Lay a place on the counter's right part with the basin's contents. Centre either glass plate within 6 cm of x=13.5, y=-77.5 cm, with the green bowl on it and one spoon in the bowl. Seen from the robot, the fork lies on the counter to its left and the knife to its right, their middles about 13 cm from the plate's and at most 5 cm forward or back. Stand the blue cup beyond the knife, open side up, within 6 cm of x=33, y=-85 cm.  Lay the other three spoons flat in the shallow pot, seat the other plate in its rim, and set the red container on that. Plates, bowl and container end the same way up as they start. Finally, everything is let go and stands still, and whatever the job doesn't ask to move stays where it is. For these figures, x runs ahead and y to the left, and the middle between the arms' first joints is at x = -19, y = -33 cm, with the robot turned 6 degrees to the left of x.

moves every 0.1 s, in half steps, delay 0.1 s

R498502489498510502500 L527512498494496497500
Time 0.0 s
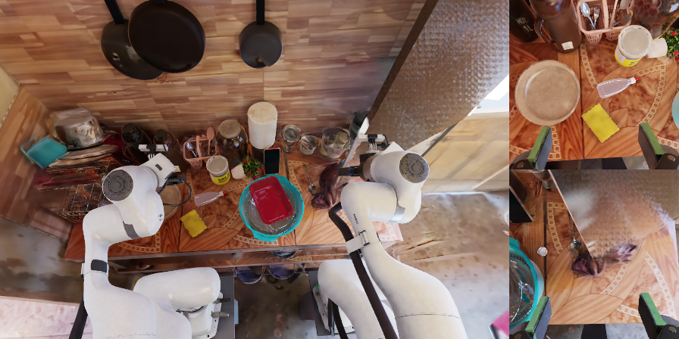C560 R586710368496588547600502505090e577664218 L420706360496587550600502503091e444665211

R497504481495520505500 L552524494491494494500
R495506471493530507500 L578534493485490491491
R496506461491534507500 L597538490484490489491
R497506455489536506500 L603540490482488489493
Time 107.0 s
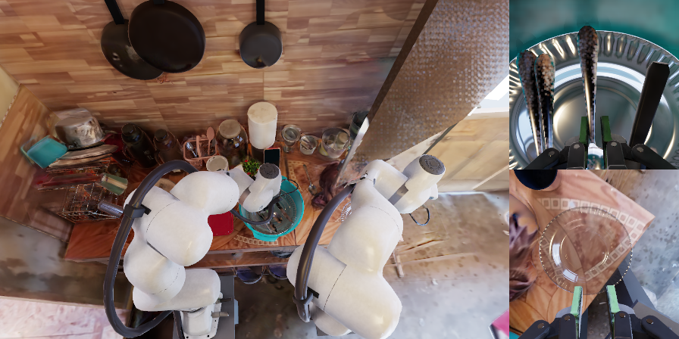C560 R627748349507600505560500420029e541647267 L511785362501600500573500569017e450642299

L494496499
L492496499
L492496499
L492496499
L494496497
L494498497
hold
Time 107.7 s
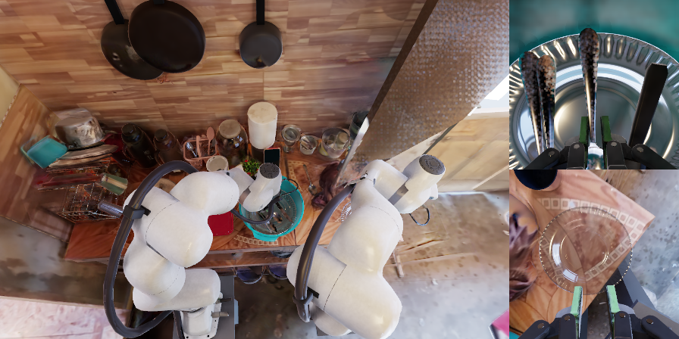C560 R627748349507600505560500420029e541647267 L510784362500600500573500569017e450642298

hold
hold
hold
hold
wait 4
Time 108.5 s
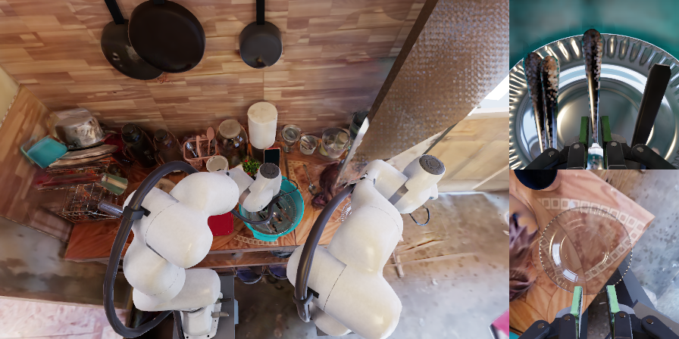C560 R627748349507600505560500420029e541647267 L509785362499600500573501569017e450642298

hold
L502500500500500498483
L502500500500500498483
L502500500500500498486
L502500500500500498492
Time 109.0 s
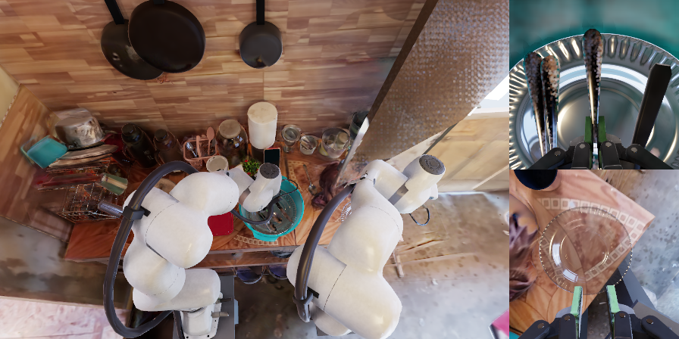C560 R627748349507600505560500420029e541647267 L509785362499600500573501569008e450642298

L502500500500502498492
L502500500500502498492
hold
hold
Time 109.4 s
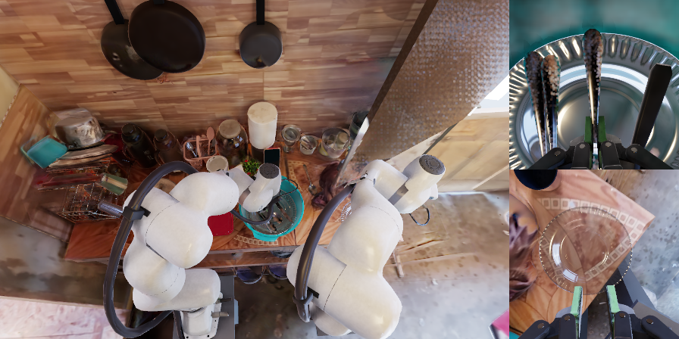C560 R627748349507600505560500420029e541647267 L509785362500600500572500569008e450642298

hold
hold
L500482500
L498462500
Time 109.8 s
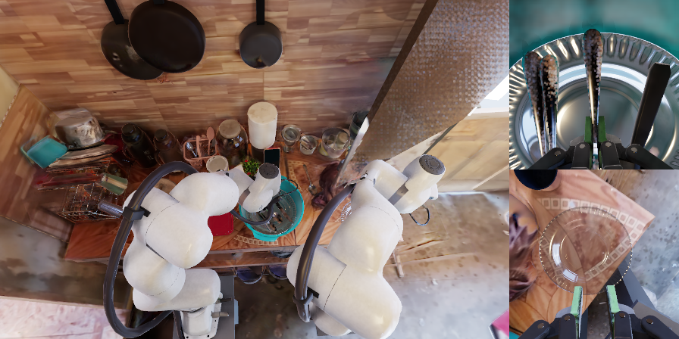C560 R627748349507600505560500420029e541647267 L510784362500600500573500568008e450642297

L489440492
L478424484
L458410469501500506492
L444400456501500508492
